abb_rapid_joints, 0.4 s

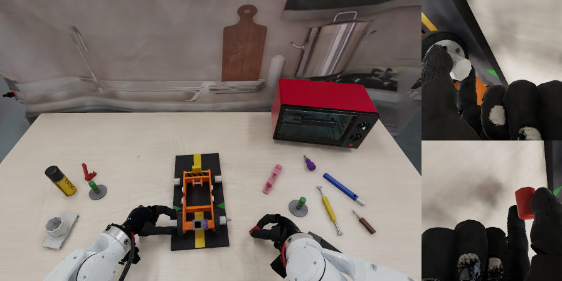R joints -77 -32 23 -113 37 34 -44, 354 -133 43, 35 87 -35, -57 49 66, 15, tips 1 -141 190, 5 -166 184, -4 -127 90, 6 -125 86, 10 -127 69. L joints 105 -62 -73 -95 39 -8 0, 371 109 45, -6 -87 -48, 97 7 -25, 17, tips -19 144 188, -17 165 179, -11 134 94, -1 132 79, 10 126 67. Camera 93 -15 699, 68 1 -73, 0 -100 -2
T_ROB_R: MoveAbsJ [-77.0,-32.4,22.7,-113.3,36.9,34.0,-44.3], vmax, fine, tool0;
T_ROB_R: g_MoveTo 14.6;
T_ROB_R: Set_thumb [1.0,-140.7,190.1];
T_ROB_R: Set_index [5.5,-166.4,183.6];
T_ROB_R: Set_middle [-3.8,-127.0,90.2];
T_ROB_R: Set_ring [6.4,-125.2,85.7];
T_ROB_R: Set_little [10.3,-126.7,69.3];
T_ROB_L: MoveAbsJ [104.9,-62.2,-72.6,-94.6,38.6,-8.1,-0.5], vmax, fine, tool0;
T_ROB_L: g_MoveTo 17.2;
T_ROB_L: Set_thumb [-18.7,144.2,188.0];
T_ROB_L: Set_index [-16.9,165.0,178.7];
T_ROB_L: Set_middle [-11.0,133.8,94.4];
T_ROB_L: Set_ring [-1.4,131.8,79.4];
T_ROB_L: Set_little [9.8,125.8,67.1];

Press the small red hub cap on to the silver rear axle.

T_ROB_R: MoveAbsJ [-79.4,-34.6,30.5,-111.4,51.4,31.2,-40.6], vmax, fine, tool0;
T_ROB_R: g_MoveTo 0.0;
T_ROB_R: Set_little [10.3,-126.7,69.4];
T_ROB_L: g_MoveTo 0.0;
T_ROB_L: Set_thumb [-19.4,144.5,187.9];
T_ROB_L: Set_index [-17.4,165.8,179.2];
